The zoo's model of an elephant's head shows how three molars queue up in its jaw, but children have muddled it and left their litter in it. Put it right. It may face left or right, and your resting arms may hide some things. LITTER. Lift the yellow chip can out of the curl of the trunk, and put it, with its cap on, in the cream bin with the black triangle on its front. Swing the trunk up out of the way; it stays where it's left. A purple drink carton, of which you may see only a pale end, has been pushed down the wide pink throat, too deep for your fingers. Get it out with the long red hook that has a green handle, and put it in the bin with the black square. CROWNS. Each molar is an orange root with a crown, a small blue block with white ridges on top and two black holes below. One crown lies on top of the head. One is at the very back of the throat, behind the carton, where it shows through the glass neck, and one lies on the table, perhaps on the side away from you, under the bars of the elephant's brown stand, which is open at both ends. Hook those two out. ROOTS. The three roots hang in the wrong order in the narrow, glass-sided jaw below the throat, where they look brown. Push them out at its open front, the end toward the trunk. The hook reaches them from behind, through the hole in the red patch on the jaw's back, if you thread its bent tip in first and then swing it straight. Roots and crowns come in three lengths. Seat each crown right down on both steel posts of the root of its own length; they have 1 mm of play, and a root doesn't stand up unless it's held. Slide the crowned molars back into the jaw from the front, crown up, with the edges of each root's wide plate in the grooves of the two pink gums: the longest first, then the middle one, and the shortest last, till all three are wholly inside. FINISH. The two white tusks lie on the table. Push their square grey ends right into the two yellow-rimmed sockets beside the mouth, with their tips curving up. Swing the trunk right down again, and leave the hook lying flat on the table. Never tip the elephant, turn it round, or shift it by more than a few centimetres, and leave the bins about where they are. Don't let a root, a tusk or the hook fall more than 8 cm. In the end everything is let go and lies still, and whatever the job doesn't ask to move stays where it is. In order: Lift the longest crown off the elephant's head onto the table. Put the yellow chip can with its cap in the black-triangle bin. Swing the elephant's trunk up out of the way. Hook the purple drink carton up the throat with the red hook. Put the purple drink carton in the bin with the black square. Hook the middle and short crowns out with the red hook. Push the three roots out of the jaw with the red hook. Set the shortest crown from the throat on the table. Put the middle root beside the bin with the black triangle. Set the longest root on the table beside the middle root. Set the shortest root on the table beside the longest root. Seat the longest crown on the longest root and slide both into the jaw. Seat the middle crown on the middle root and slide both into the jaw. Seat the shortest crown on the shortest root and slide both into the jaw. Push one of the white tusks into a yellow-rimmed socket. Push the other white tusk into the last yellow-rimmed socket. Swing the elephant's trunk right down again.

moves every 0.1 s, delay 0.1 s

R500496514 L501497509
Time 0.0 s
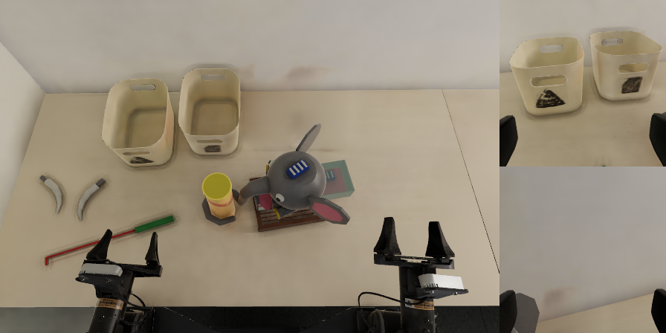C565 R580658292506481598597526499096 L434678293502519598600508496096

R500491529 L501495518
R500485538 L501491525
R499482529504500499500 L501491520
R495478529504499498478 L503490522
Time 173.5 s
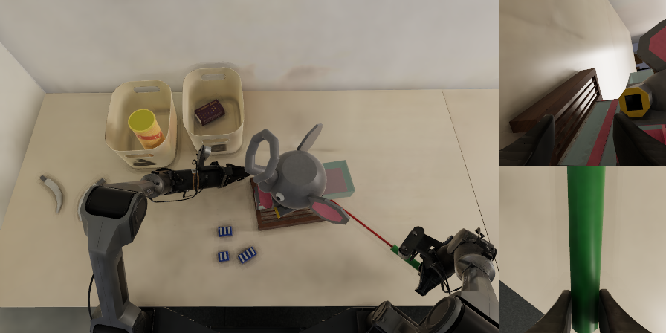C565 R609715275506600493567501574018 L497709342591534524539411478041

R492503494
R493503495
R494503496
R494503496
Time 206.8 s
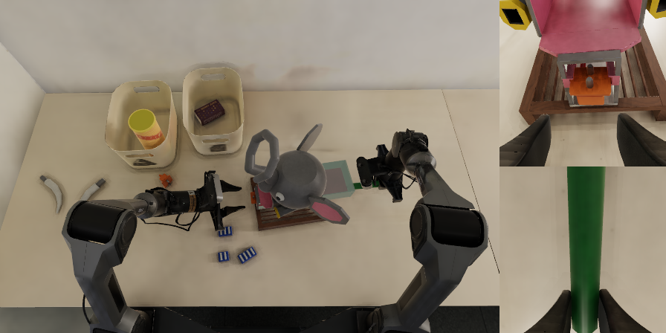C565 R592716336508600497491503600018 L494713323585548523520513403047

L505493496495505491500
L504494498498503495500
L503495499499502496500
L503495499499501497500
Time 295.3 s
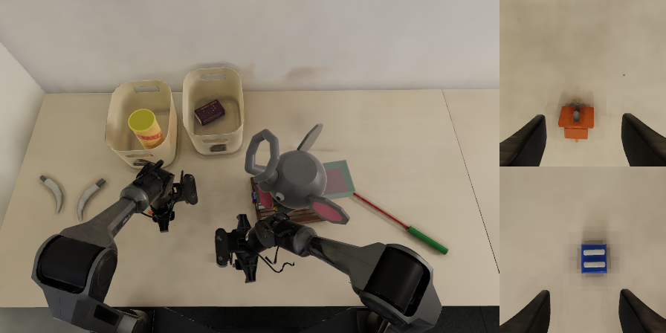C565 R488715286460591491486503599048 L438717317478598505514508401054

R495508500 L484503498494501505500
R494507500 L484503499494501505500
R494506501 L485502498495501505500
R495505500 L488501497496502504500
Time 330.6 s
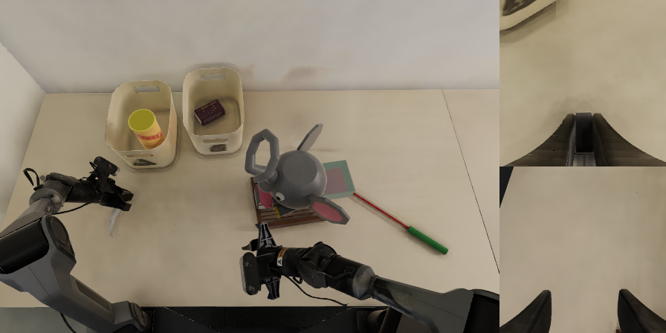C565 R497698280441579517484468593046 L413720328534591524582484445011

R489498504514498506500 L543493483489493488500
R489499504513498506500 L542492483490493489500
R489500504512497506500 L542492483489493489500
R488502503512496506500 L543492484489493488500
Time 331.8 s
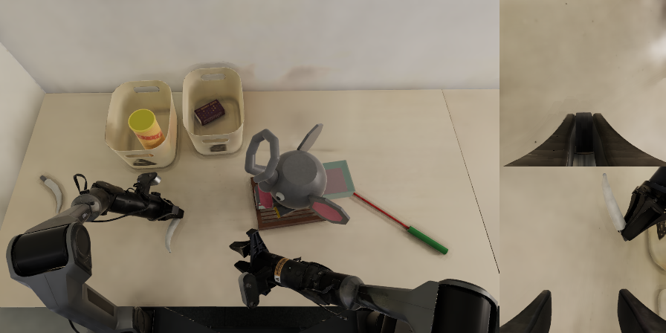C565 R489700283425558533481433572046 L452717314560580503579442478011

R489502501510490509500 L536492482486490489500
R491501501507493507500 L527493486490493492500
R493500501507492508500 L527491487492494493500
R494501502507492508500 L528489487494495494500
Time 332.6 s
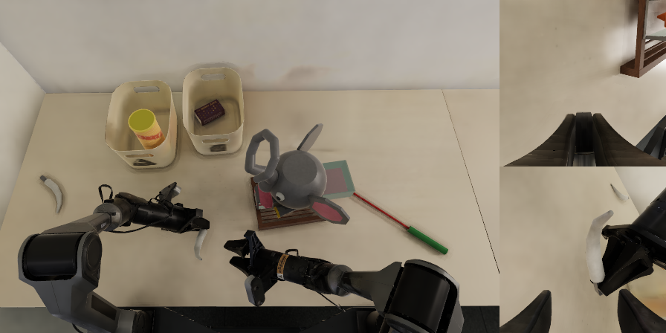C565 R486702285414542528480421557046 L470715305569572498572431501011

R499500501503496505500 L513492497
R499500500503496504500 L511493497
R499500500502497504500 L509493498
R499500499502497503500 L509493498
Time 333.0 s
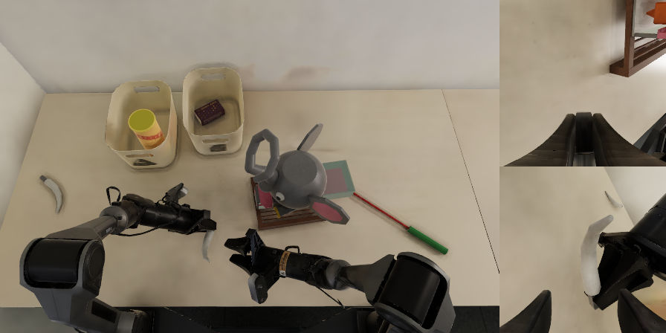C565 R486702286411538526481418554046 L475713304569572499572431501011

R499500499502497503500 L509493498
R499500500502497503500 L509493497
R499500499501497503500 L506494498
L503495499
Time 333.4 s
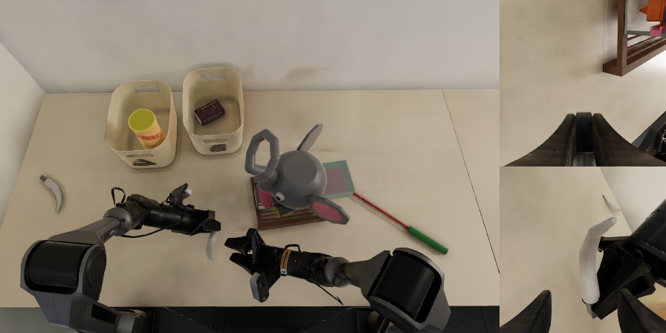C565 R486702286410535525482417552046 L478712304569572499572431501011

R499500498 L501496500
R499500498 L500496500
L500497500
L500498499
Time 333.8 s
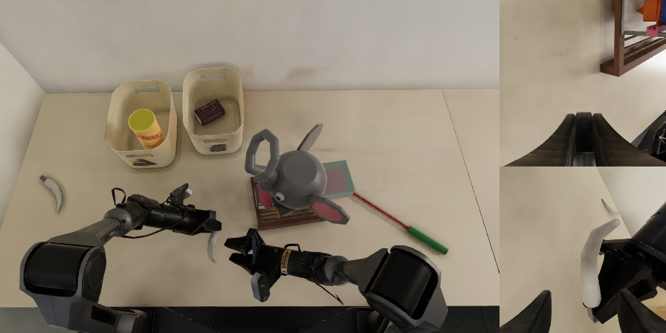C565 R486702286409534524482416552046 L478712304569572500572431501011

hold
hold
hold
hold
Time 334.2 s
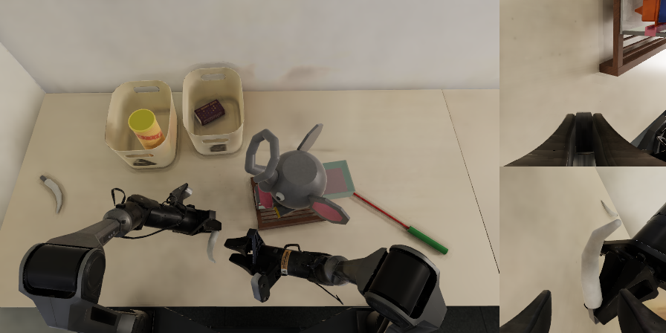C565 R486702286409533523482416552046 L478712304569572500572431501011

R490502505
R482504508500499501500
R482502508
R481500507500499501490
R481500505500498501490
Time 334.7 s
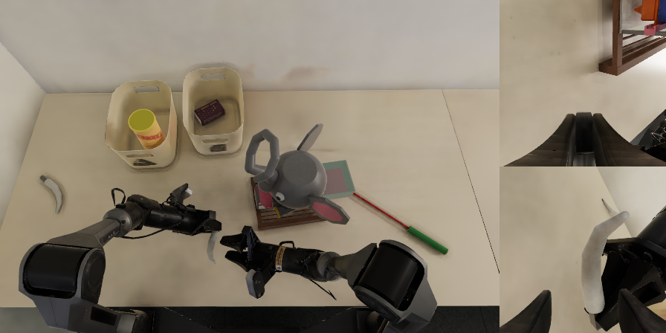C565 R482704288409533523483416552044 L478711304569572499572431501011

R482501505
R486502503
R488503501
R488503501
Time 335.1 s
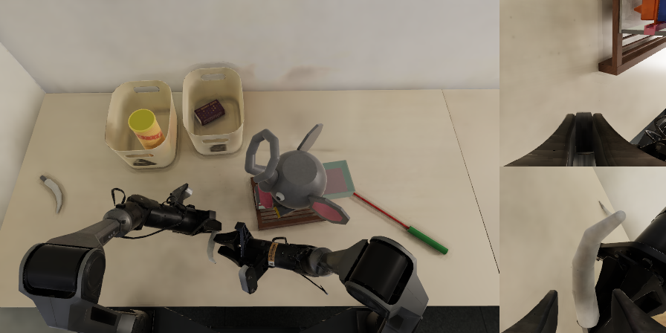C565 R478704290408532522483416551037 L478711304569572499572431501011

R488502501
R488502502
R488502502
R489502502
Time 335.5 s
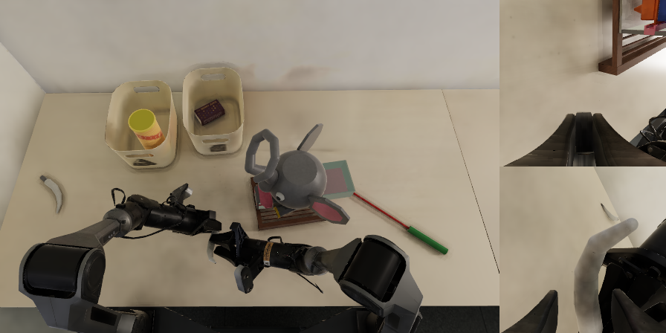C565 R475706290408532521482416551037 L478711304569572499572431501011

R492501502
R494499502
R496499502500501500472
R496499501499501500472
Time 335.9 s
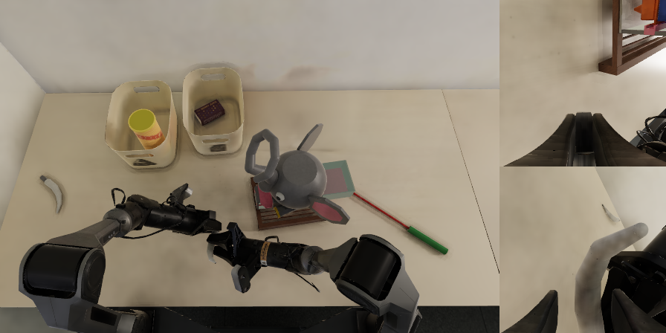C565 R474706290408533521482416551030 L478711304569572499572431501011

R496499501500501500487
R497499501499501500491
R497499501499501500491
R497500501499500500491
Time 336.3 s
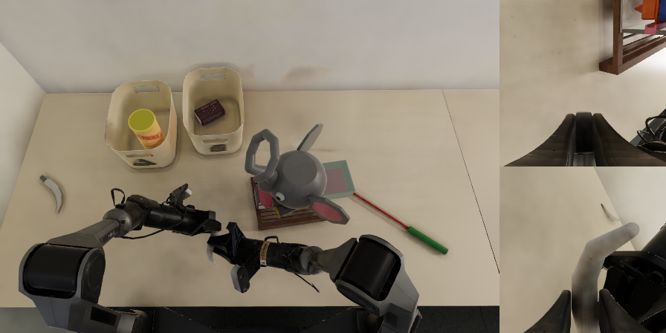C565 R474706291408532521482416551018 L478711303569572499572431501012

R498500501
hold
hold
hold
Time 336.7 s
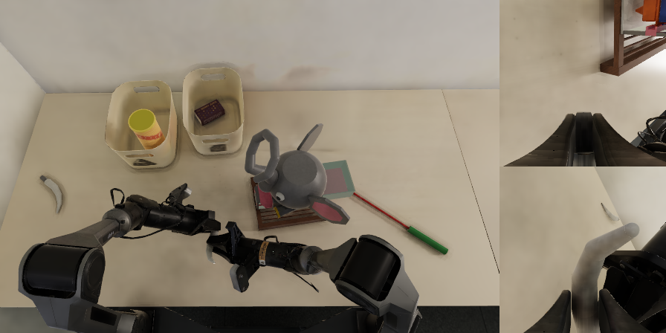C565 R473706291408533521482416551018 L478712304569572500572431501012

L502499500
L502499500
L502499500
L502499500
L502499500
L502499499499501499527
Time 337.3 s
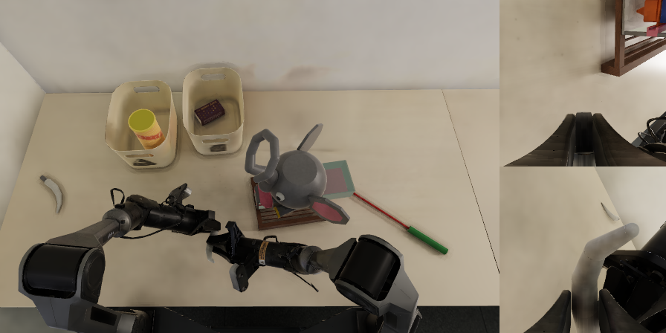C565 R473706291408533521482416552018 L477712304569572500572431501011

L502499500499501499527
L500500500500501500516
R501498499 L497502503
R501499498 L496502503
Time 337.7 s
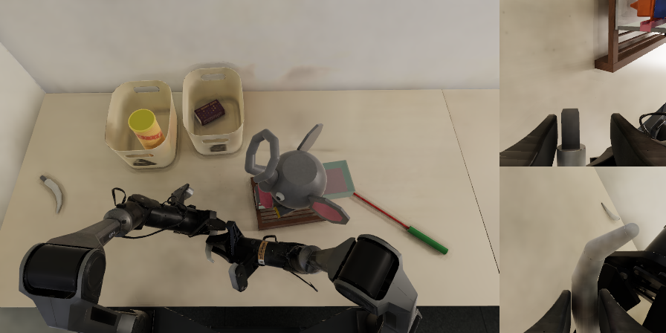C565 R473706291408533521483417553018 L479711303570571498571430501037

R501499498 L497502503
L497503502
L485493502501499501514
L474484501500499501514
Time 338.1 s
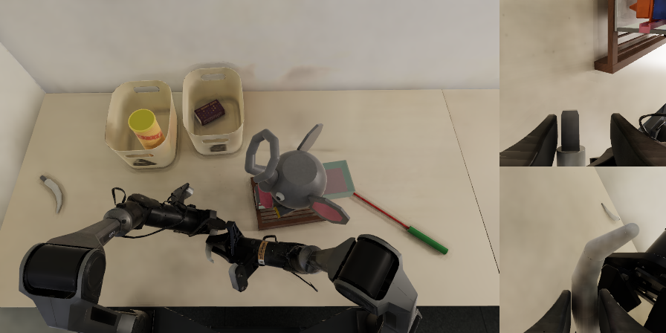C565 R473706291408533521482416552018 L478711303570571498571430501041

L473480500500500501507
L472490501501497507500
L468503504503494513500
R505498507497504494490 L463512508505491517500
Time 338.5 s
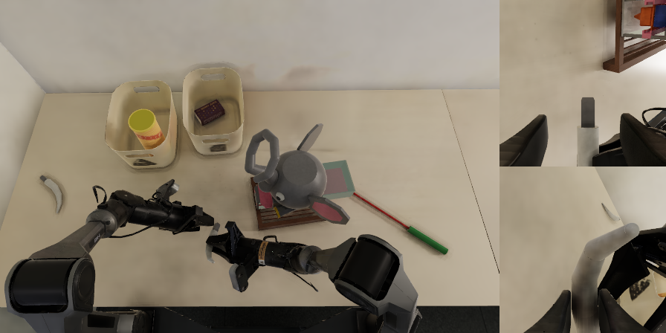C565 R473706291408533521482416552018 L469707305567575501575433502051

R510496514494507489490 L459518510506489520500
R510498513494507489490 L470515506504492514500
R510498513493508488490 L469514506504492514500
R510497514492509487490 L465513506504491515500
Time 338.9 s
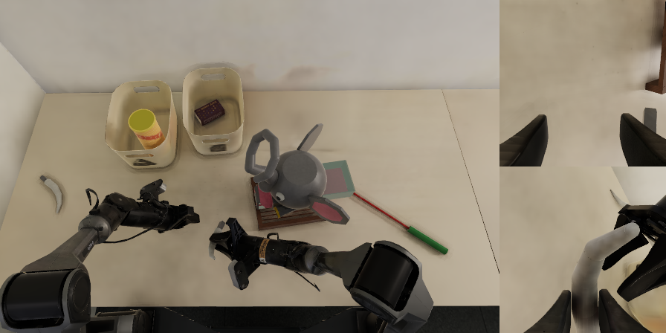C565 R476705292413543524477421556018 L458711308552585511585448505051

R507496513494508489490 L471511505504492513500
R508496512494508488490 L467511505504491514500
R508496511494509486490 L463511506505491515500
R507496508495508489490 L467509505505492513500
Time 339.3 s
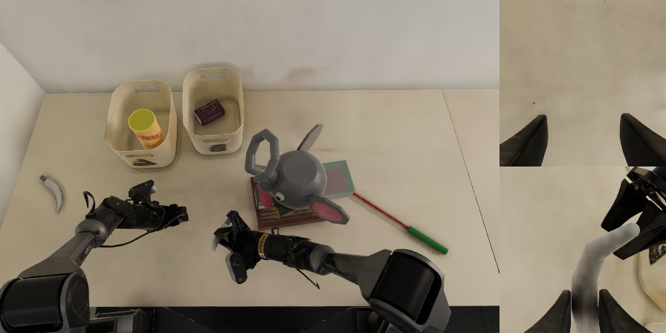C565 R479704296422556528471428564018 L449715310537591518591460510051

R507496507496509488490 L464508506506492514500
R507496506496510487490 L461507507507491515500
R506496506497509489490 L465506506506492513500
R507496506497510489490 L463505506506492513500
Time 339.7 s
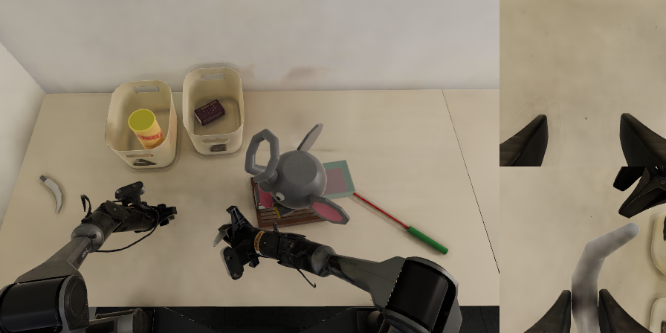C565 R482703298434568532468436570018 L437718313521594526595474516051

R507496506497511488490 L459505506507492514500
R506496505498511489490 L464504504507493513500
R507496505498512489490 L462503505507493514500
R508497505499513488490 L459503505508492514500
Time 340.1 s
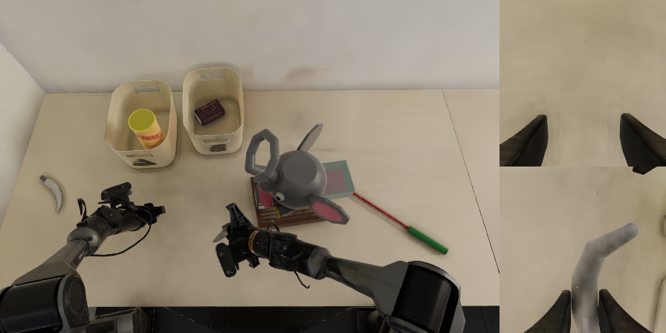C565 R484703299447577536467442575018 L425719315506594534597486522051

R507497505500511489490 L461502505507493513500
R508500504500512489490 L460502505508493513500
R509503504500512488490 L458503505508494513500
R509504504500512489490 L459503504508495513500
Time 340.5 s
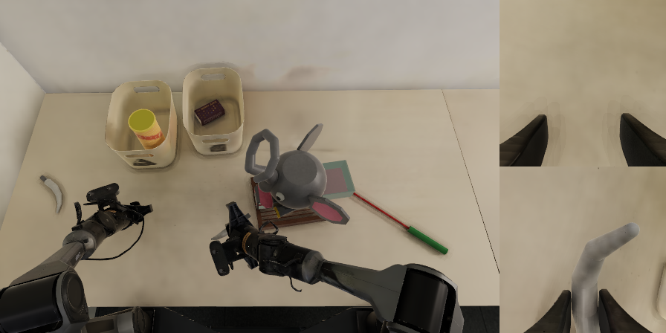C565 R486701299460582541469446578018 L413719317490590542596498528051

R510505504501512489490 L460503504508496513500
R507504504501509492490 L472503503507498508500
R507504503501509491490 L471502505509498507500
R507504503501510490490 L467502507510498507500
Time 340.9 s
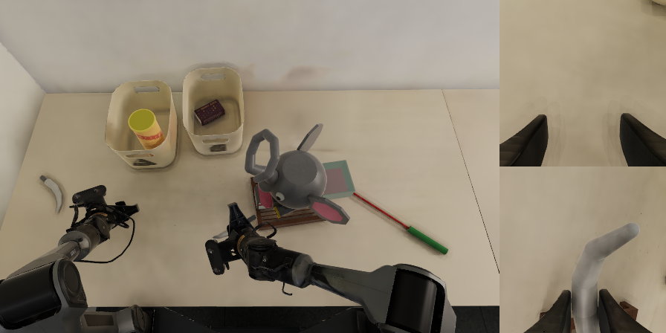C565 R489702299474585545472448581018 L400720319476585548594508533051

R509504503502511489490 L461503511512499507500
R511505503503512489490 L459502514514499506500
R511505504503512488490 L460501516515500504500
R508503504502509491490 L473498514512501503500
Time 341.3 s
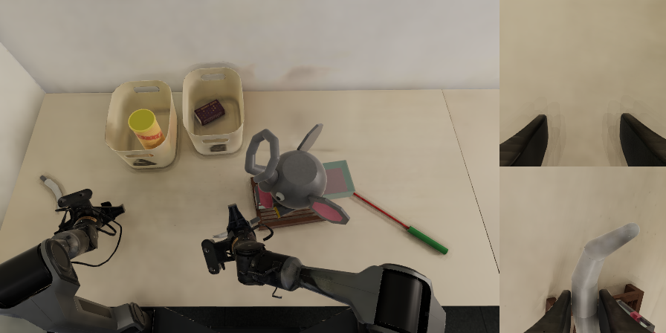C565 R491704299487586549475450583018 L387722321469577556593511535051

R512501505502506495490 L472496514513501502500
R516500507501504497490 L468496515515502500500
R519500508501503498490 L463495515516502500500
R516500507 L473495513513502499500
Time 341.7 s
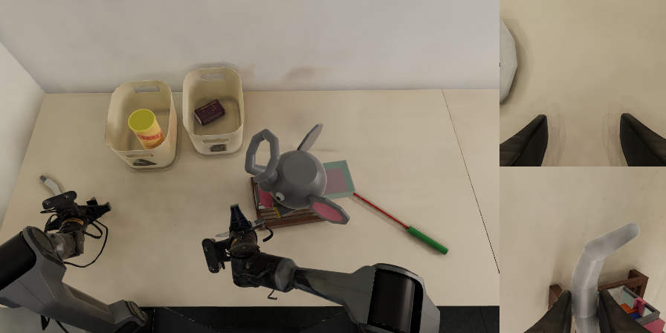C565 R495704300495587550477450584018 L374722326469567567593507536051

R511499506 L478494509512502499500
R505499505 L480494506510502499500
R502499504 L482494505510502500500
R502499504 L484494505508501500500
